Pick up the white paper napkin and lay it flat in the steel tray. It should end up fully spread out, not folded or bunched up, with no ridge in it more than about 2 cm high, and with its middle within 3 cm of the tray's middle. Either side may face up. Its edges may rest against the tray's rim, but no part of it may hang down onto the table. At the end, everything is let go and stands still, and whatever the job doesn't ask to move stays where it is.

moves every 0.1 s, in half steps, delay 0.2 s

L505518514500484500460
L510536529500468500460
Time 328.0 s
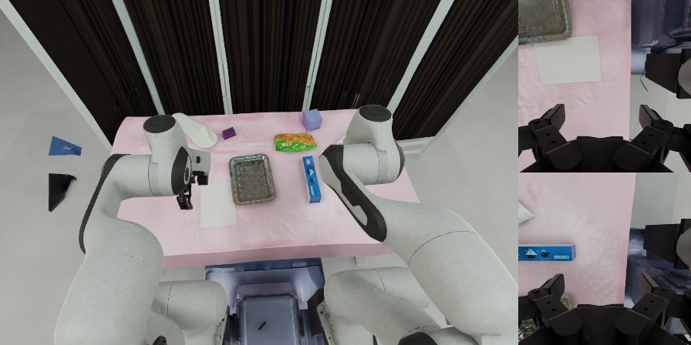C558 R564699364501600499510499400085e573614247 L443698357499600499503499400085e448614239

L516554541500454500460
L519570549498446500467
L519578551498442500476
L517580553496440498485
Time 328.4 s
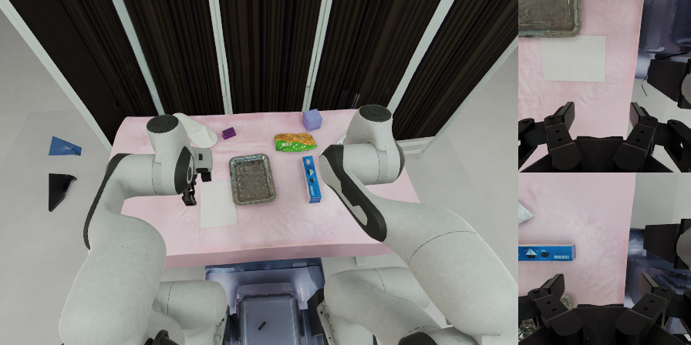C558 R564699364501600499510499400085e573614247 L445701361499600501520501402055e449612243

L517578553496440498494
L515576551498440498500
L517574553498440498500
L517572555498440498500
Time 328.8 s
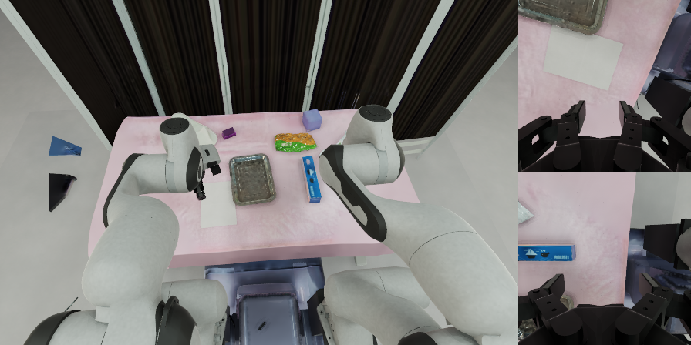C558 R564699364501600499510499400085e573614247 L448712367499600500546501411040e451608254

L517572555498440498500
L517574555498440498500
L519576555498440498500
L519578553498440496500
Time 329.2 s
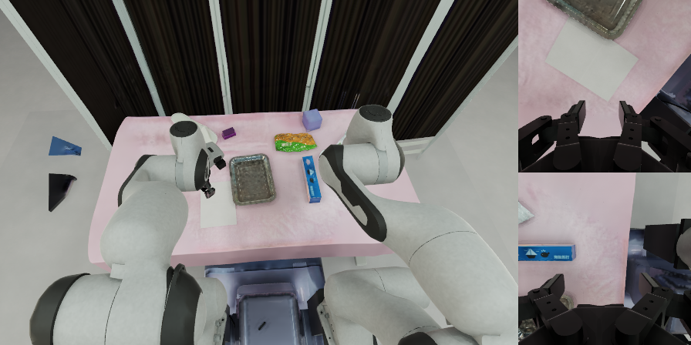C558 R564699364501600499510499400085e573614247 L450721374498600501569502428040e452606266

L517580549498442496500
L515584547498442496500
L512586541498440498500
L510588539498440498500
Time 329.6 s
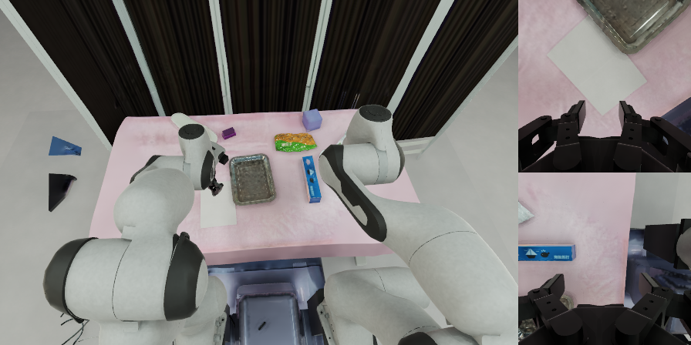C558 R564699364501600499510499400085e573614247 L452730379499600501587501450040e451606278

L508590535498442500500
L506588530498444500500
L505568524498458500500
L505562522498464500500
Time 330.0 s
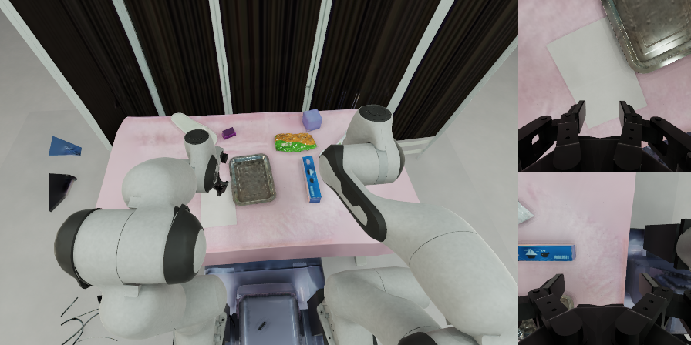C558 R564699364501600499510499400085e573614247 L453741383500600501597501477040e449607289

L503554520498468500500
L501550518500468500500
L501546516500472500500
L501536514500480500500
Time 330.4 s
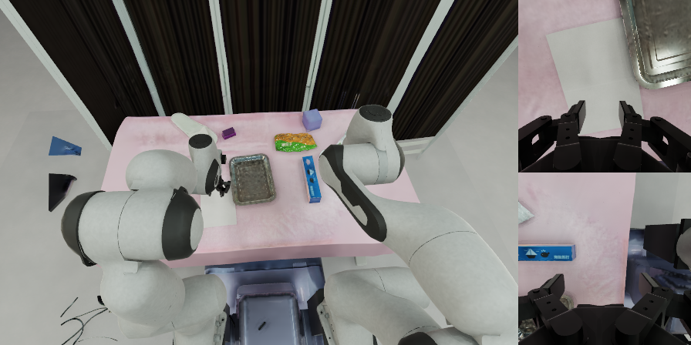C558 R564699364501600499510499400085e573614247 L454748385500600500600500493040e447608297

L499532512500484500500
L499530512500484500500
L497532512500484500500
L497534512500484500500
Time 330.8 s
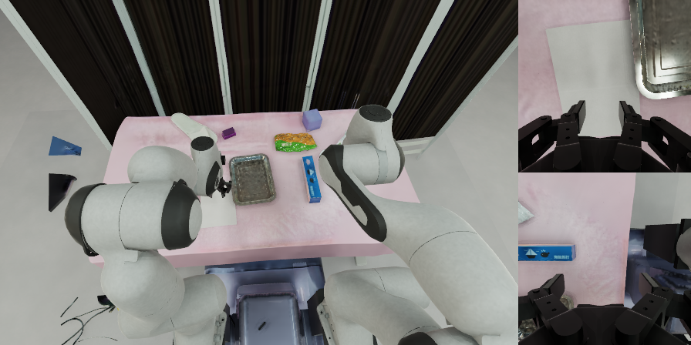C558 R564699364501600499510499400085e573614247 L455752385500600500600500502040e446609301

L497536512500484500500
L499532512500486500500
L499526510500490500500
L502520508500494500500
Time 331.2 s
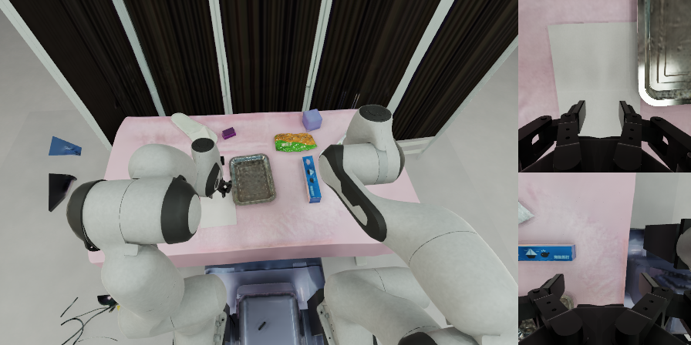C558 R564699364501600499510499400085e573614247 L454754386500600500600500509040e445610304

L502514508
L502512508
L500512506
L500512506
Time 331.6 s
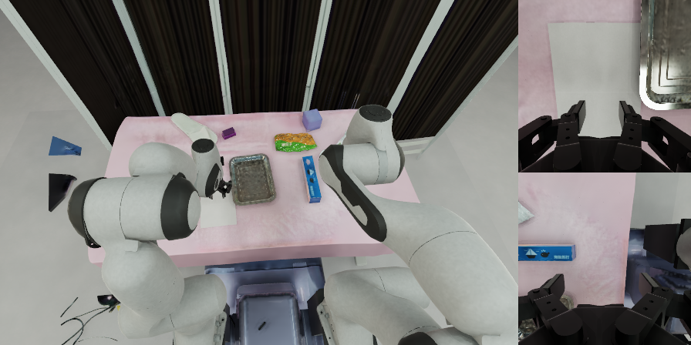C558 R564699364501600499510499400085e573614247 L454755386500600500599500510040e445611306

L502510504
L502506502
hold
hold
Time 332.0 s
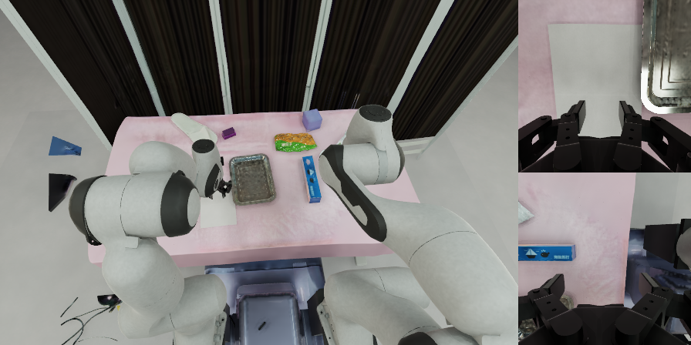C558 R564699364501600499510499400085e573614247 L454757387500600500599500511040e444611307

hold
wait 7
L500518498
L500538500
L502554498
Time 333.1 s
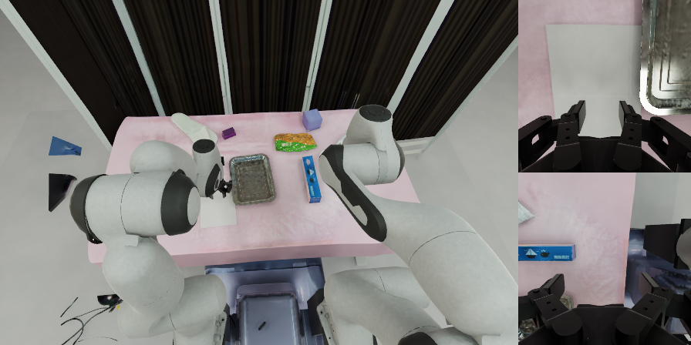C558 R564699364501600499510499400085e573614247 L454757387500600500599500511040e444612308

L504568496
L504570496
L504566498
L504558502
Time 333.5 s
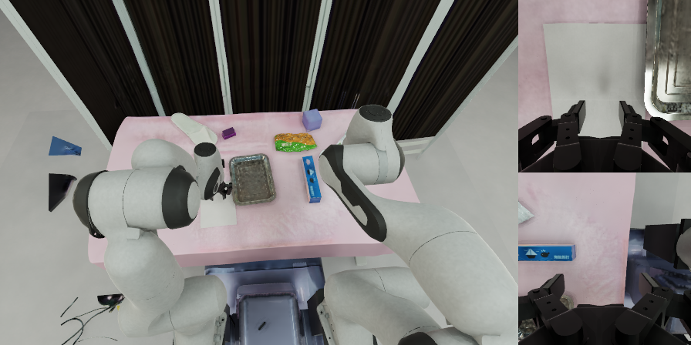C558 R564699364501600499510499400085e573614247 L454763387499600500599501511040e443614312

L504550504
L506540508
L506534508
L504526508
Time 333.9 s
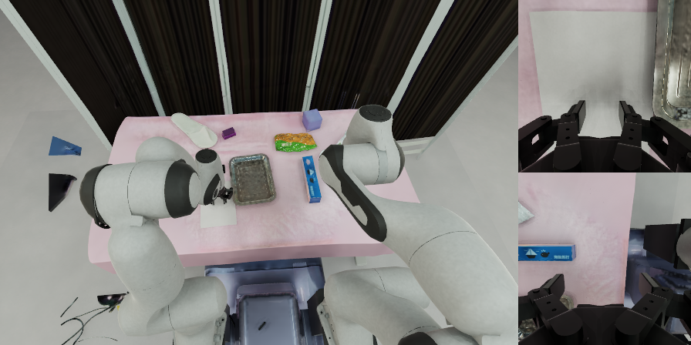C558 R564699364501600499510499400085e573614247 L454770386499600500599501511040e443617318

L504518508
L495514514
L487512521
L478512527
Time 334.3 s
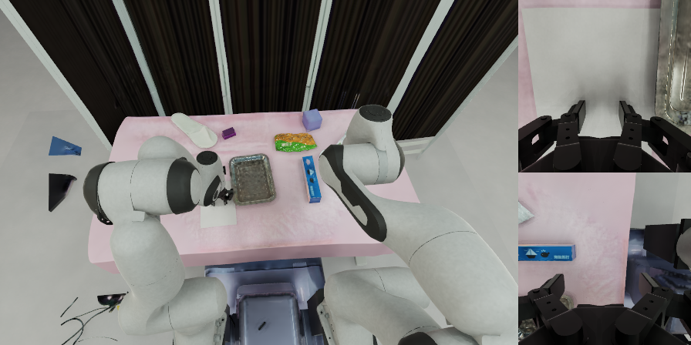C558 R564699364501600499510499400085e573614247 L454771386499600500599501511040e442618320

L474514528
L470514528
L468514526
L466512526
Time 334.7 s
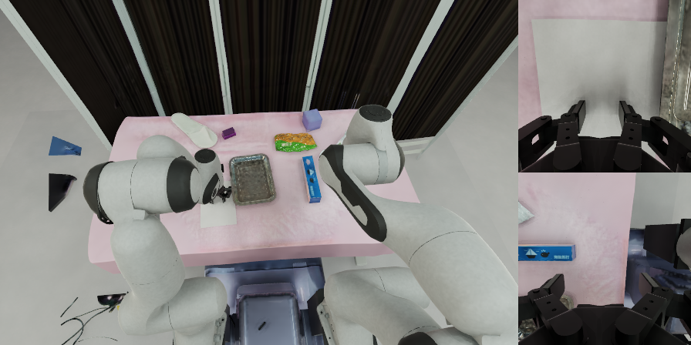C558 R564699364501600499510499400085e573614247 L452771390499600501599501513040e442619321

L466512524
L466514524496504498500
L467514522494504498500
L467514522494504498500
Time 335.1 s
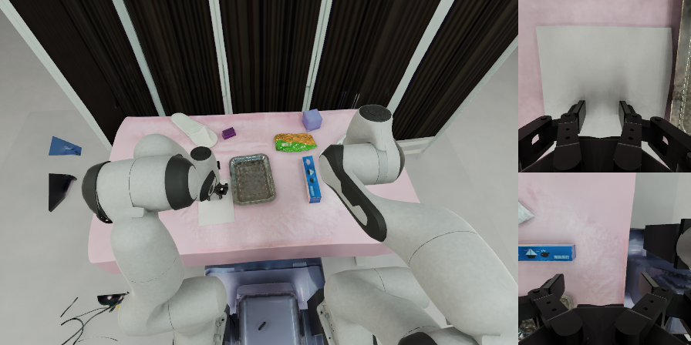C558 R564699364501600499510499400085e573614247 L448771393499600502599501513040e440620322

L467514522494504498500
L467514522494504498500
L469514522494504498500
L477514517494504498500
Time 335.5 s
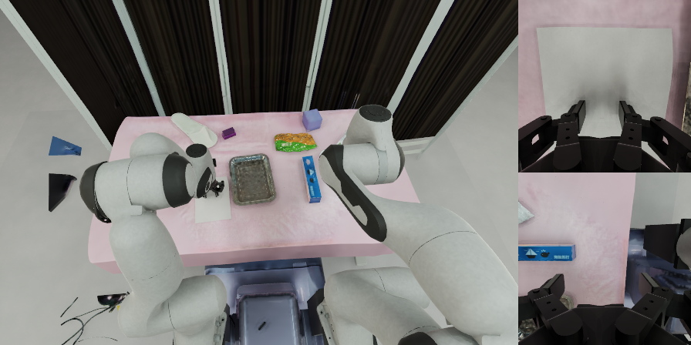C558 R564699364501600499510499400085e573614247 L443771397499600502599501513040e438621323

L485514509494504498500
L494492504494504496500
L500470500494504496500
L524448499494504496500
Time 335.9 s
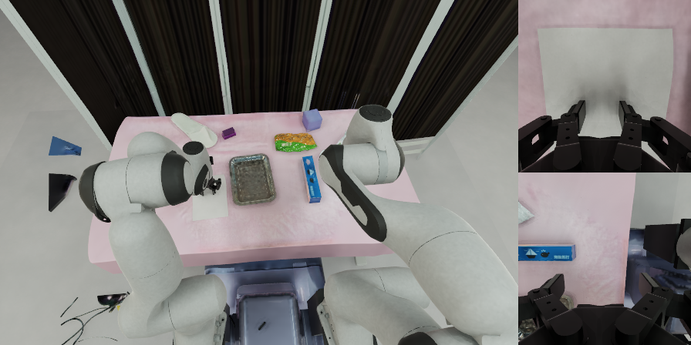C558 R564699364501600499510499400085e573614247 L441771399498600502599501513040e438621323

L550428497494502498500
L562430494494504498500
L563440492
L553458487
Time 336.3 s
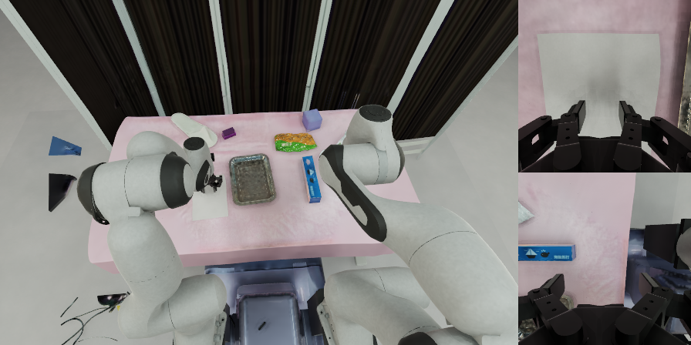C558 R564699364501600499510499400085e573614247 L445765400499600502599501512040e439619321

L541472484494498498500
L525484483494496498500
L521488483494496498500
L519488485494496498500
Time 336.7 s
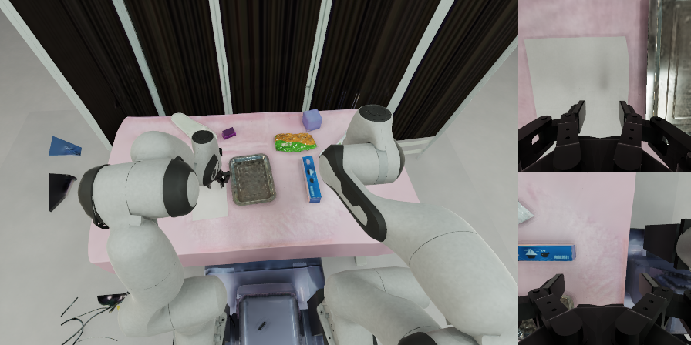C558 R564699364501600499510499400085e573614247 L452759401499600502599501510040e442616317

L523488485496496496500
L525486485496496496500
L527484486496498498500
L523484483
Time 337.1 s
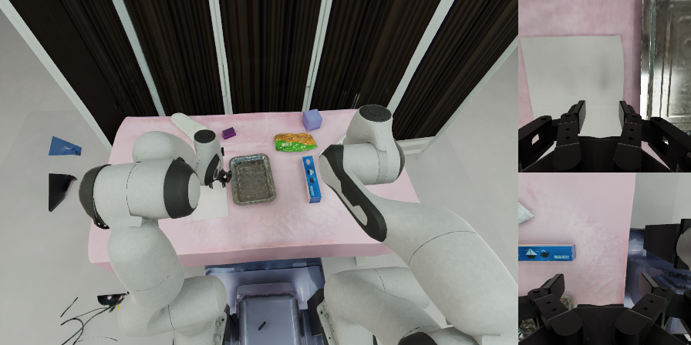C558 R564699364501600499510499400085e573614247 L454759401499600502599501511040e443616317

L519486483494498498500
L513490483494498498500
L507492482494496498500
L507494484494496498500
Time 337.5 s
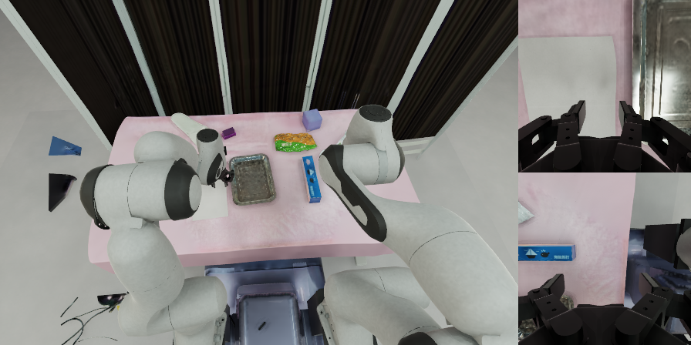C558 R564699364501600499510499400085e573614247 L456757401499600502599501510040e443616316

L507494484494496498500
L507494484494498498500
L505494488
L502494492
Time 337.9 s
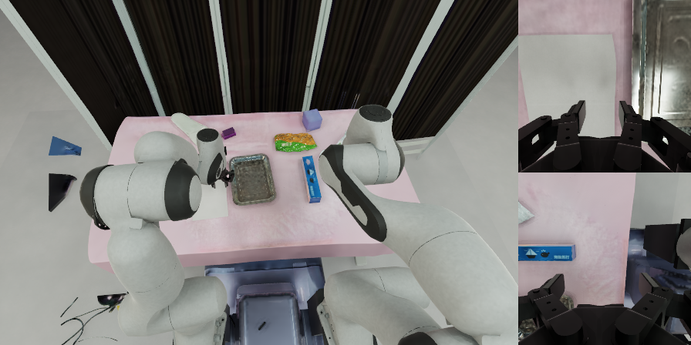C558 R564699364501600499510499400085e573614247 L456757400499600501599501512040e444615315

L500496494
L498500496
L496502498
L496502498
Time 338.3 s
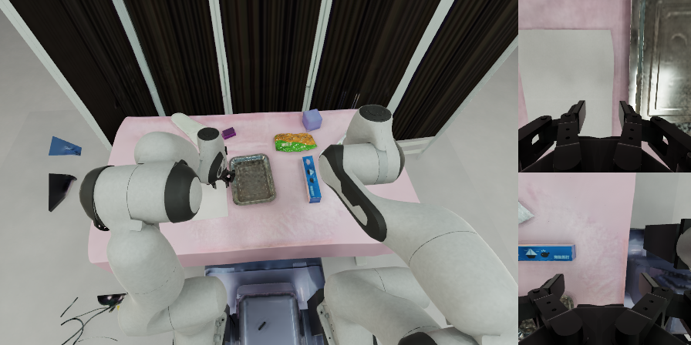C558 R564699364501600499510499400085e573614247 L457756399500600499599500513040e444615315

hold
hold
hold
hold
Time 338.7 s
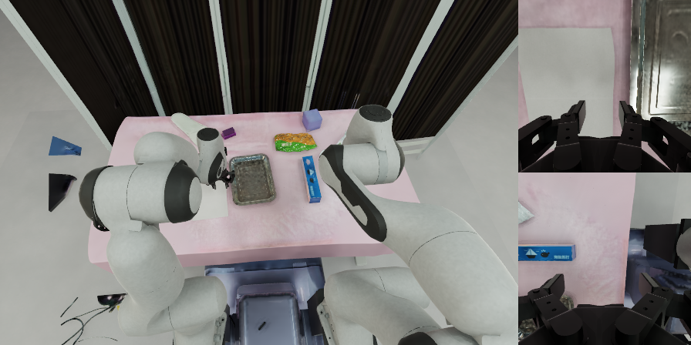C558 R564699364501600499510499400085e573614247 L456757398500600499599500512040e444615315

hold
hold
L506520498502498500493
L512538495502496500493
L512554495502496500495
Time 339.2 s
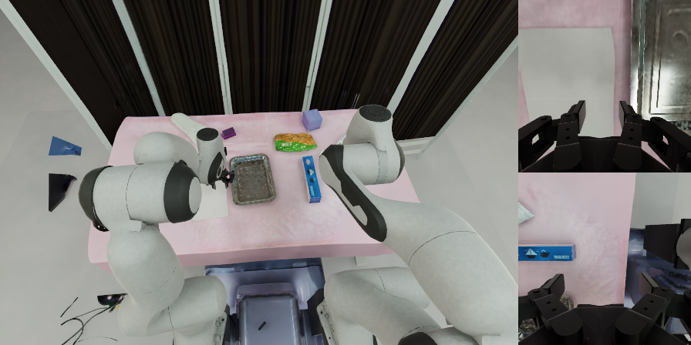C558 R564699364501600499510499400085e573614247 L456757398500600499599500511038e444615315

L514566499
L512570505502494500500
L507570510502494502500
L503562512502494502500
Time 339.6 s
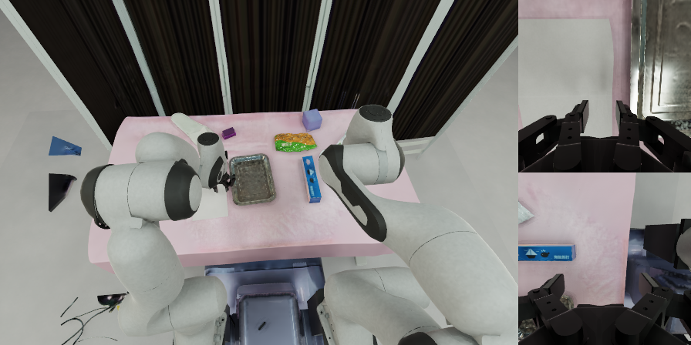C558 R564699364501600499510499400085e573614247 L458762396501600499599499512033e443617317

L503556514
L503546518
L503540520504496504500
L503532522504498504467
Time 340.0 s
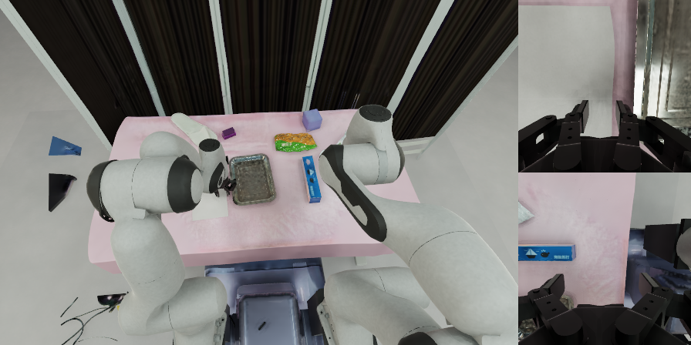C558 R564699364501600499510499400085e573614247 L458769395502600498599499513033e443619322

L503526522504498504467
L503520522504498504470
L503518522504496502479
L503518520504496502488
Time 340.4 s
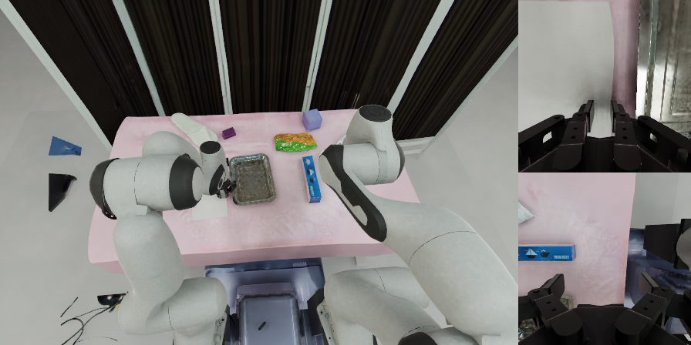C558 R564699364501600499510499400085e573614247 L458770395501600498599499512011e443620323

L503518520504496502491
L503516516502496502491
L503514512502498502491
L504512508
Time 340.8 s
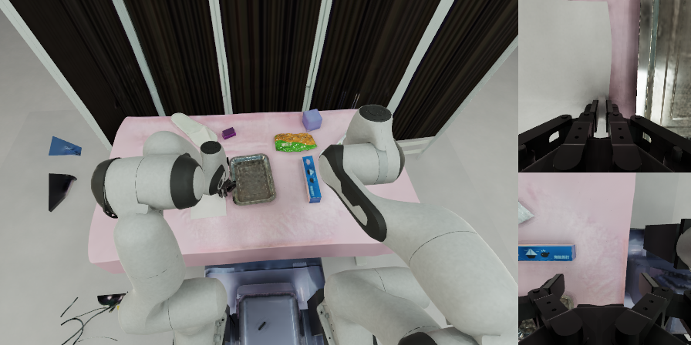C558 R564699364501600499510499400085e573614247 L458771396500600499599500513009e443621324

L502512506
L502512504
L502512504
L502490504
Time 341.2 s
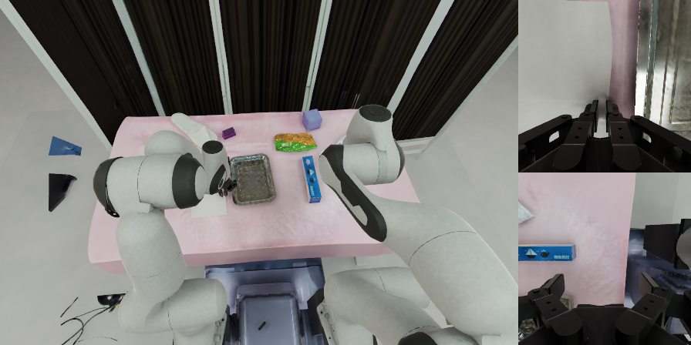C558 R564699364501600499510499400085e573614247 L458771397499600500599501513009e444621324

L502468504
L505434512
L509400521
L516376533496498500491
L520364541
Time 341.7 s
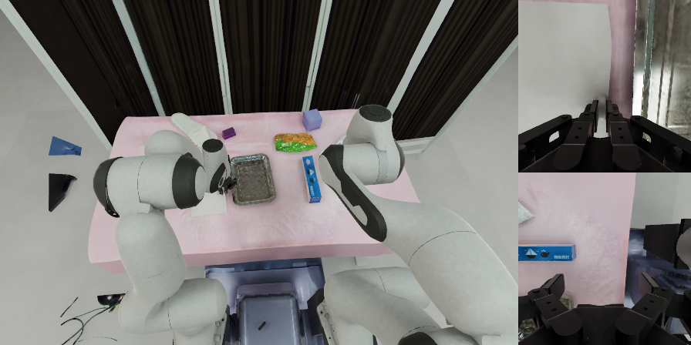C558 R564699364501600499510499400085e573614247 L459768400500600501599500514009e444620323

L519372543496500498491
L520388539
L516412529494502498491
L515428521494502498491
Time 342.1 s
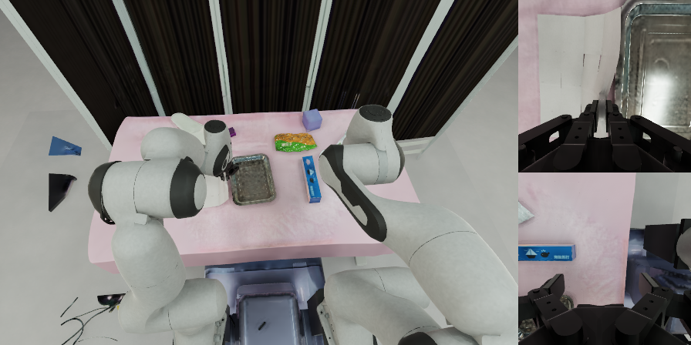C558 R564699364501600499510499400085e573614247 L462751410499600503599501517009e446617318

L514452505492502496491
L510468493492502496491
L509478485492504496491
L507482480494504496491
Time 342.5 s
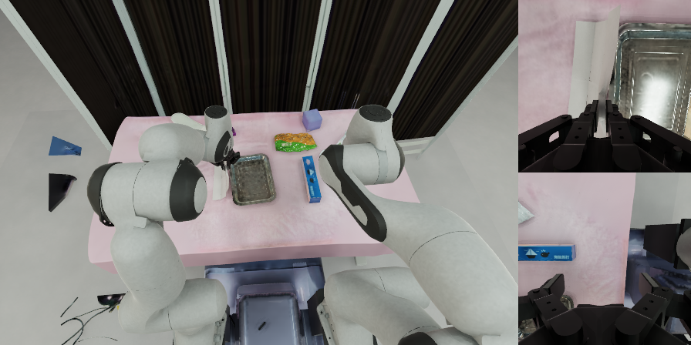C558 R564699364501600499510499400085e573614247 L463744415498600503598501517009e446616316

L507484480494504496491
L507484480494504496491
L505482482494504498491
L503484488
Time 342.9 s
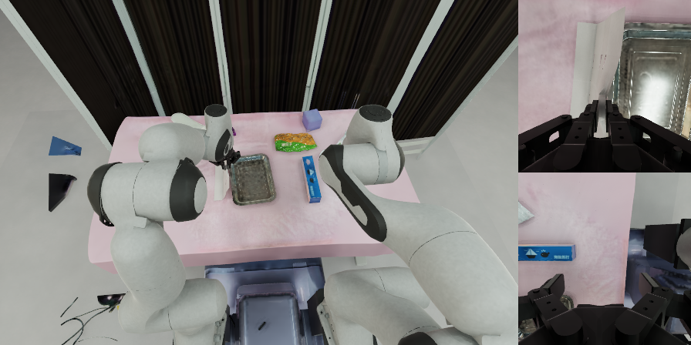C558 R564699364501600499510499400085e573614247 L463744414499600501599500517009e446616316

L498486494
L496492498
L496500498
L496504498
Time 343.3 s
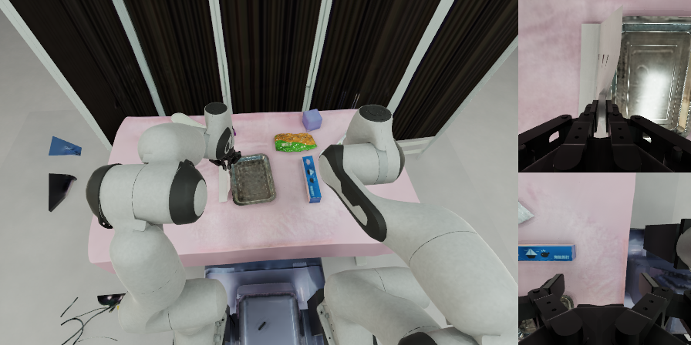C558 R564699364501600499510499400085e573614247 L464741412500600499599500515009e446615315

L498506498
L500506498
L500506498
L502506498
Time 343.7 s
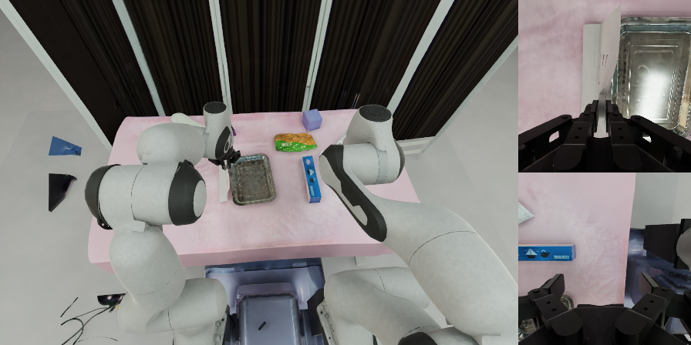C558 R564699364501600499510499400085e573614247 L463741412500600499599500516009e446615314

L500506500
L500504502
L500502502
L500502504
L500502504
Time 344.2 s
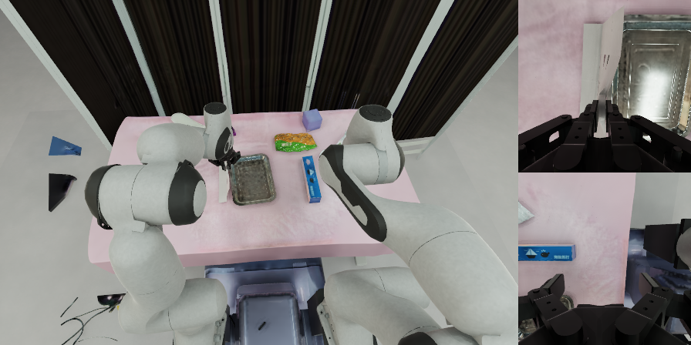C558 R564699364501600499510499400085e573614247 L464742412500600499599500516009e446615314

L526502504
L552504505
L578516507
L593528512
L589532515
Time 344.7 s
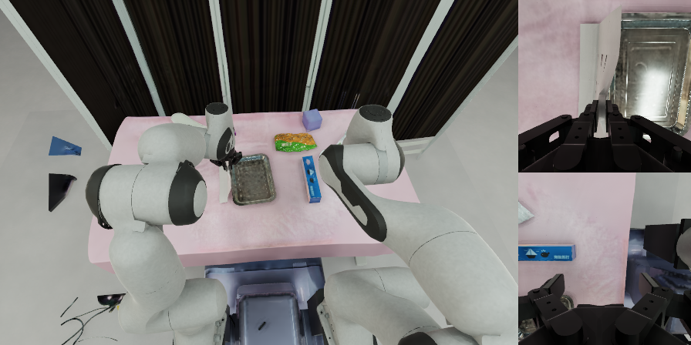C558 R564699364501600499510499400085e573614247 L468742411500600499599500514009e447615315

L583546523
L572558528504496502491
L560558530504496502491
L558566532504496504491
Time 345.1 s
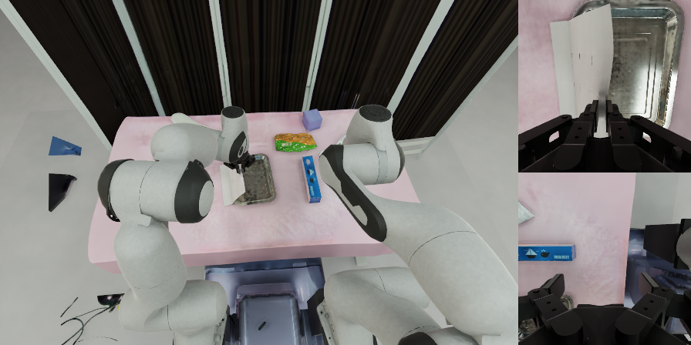C558 R564699364501600499510499400085e573614247 L481747411501600498599499514009e450618319

L560572532504496504491
L548556531504496504491
L550556531504496504491
L546550531504496504491
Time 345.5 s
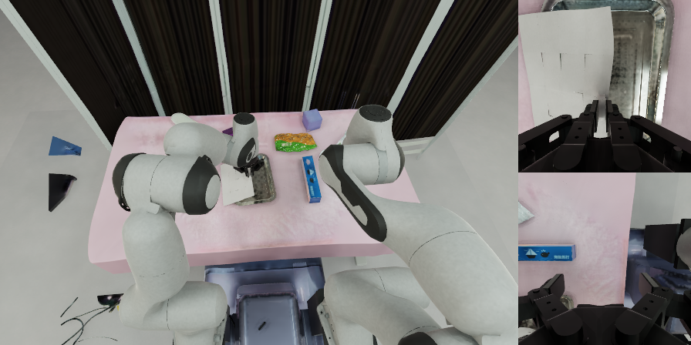C558 R564699364501600499510499400085e573614247 L489756411502600498599499514009e452622325

L536540530506496504491
L538534530506496504491
L536528530506496504491
L534524528506496504491
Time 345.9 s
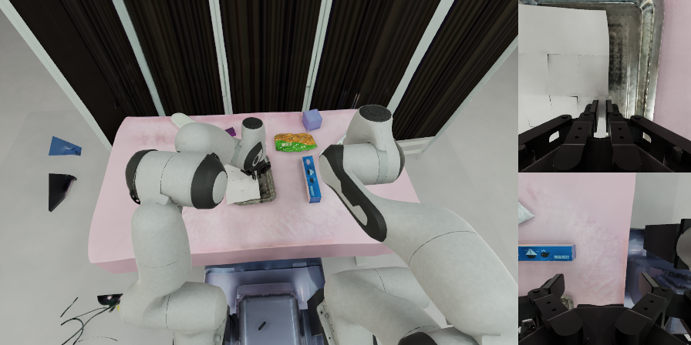C558 R564699364501600499510499400085e573614247 L495762413502600497599498514009e455627330

L525518526506498504491
L523514525506498504491
L521510525506498506491
L521508525506496506491
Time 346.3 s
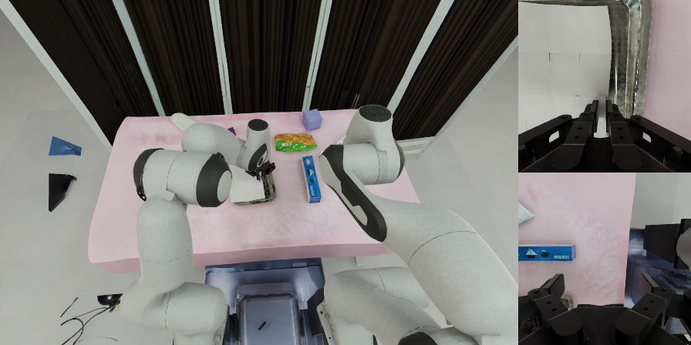C558 R564699364501600499510499400085e573614247 L499765413502600497599498514009e457629333

L523506523506496506491
L523506521506496506491
L521506521504498506491
L515506519504498506491
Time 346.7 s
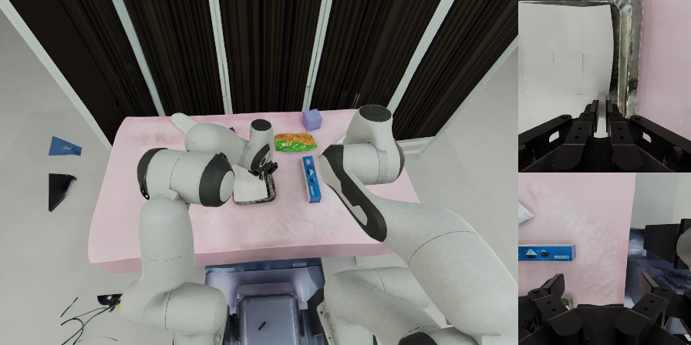C558 R564699364501600499510499400085e573614247 L502765414502600498599498515009e458630334

L509506519504498506491
L503504516504496506491
L501504516504496506491
L501502516504496506491
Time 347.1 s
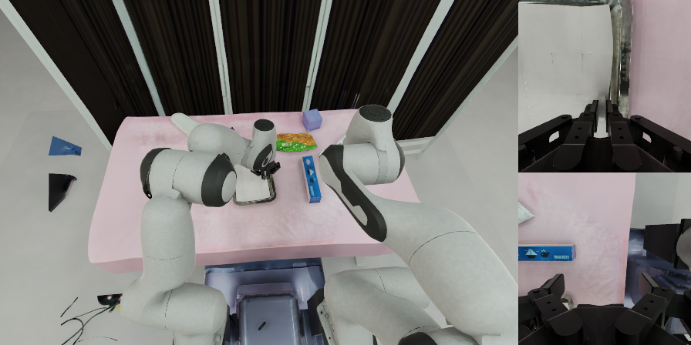C558 R564699364501600499510499400085e573614247 L504766415503600498599498514009e459631334

L501502516504498506491
L503502512
L504502508
L500502504
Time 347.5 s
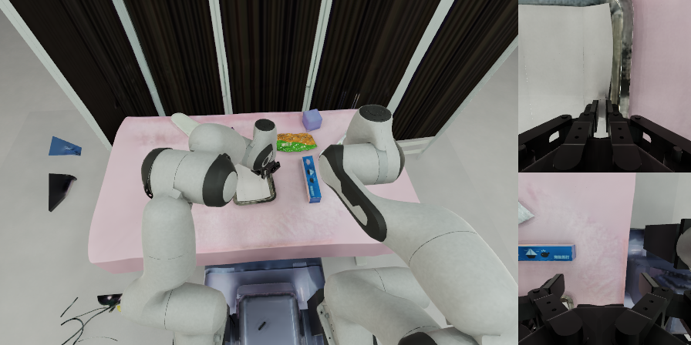C558 R564699364501600499510499400085e573614247 L504766416501600500599499515009e460632334

hold
L496500500
L496498498
hold
